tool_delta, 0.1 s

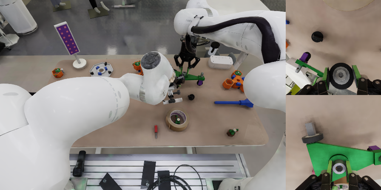R 221 629 581, -2 93 -37, 96 -9 -27, 30. L 154 635 483, 40 85 33, -90 44 -5, 52. Camera 721, -2 83 56, 100 2 0

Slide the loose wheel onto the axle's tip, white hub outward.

R500500500500500500470 L495502504500499500460
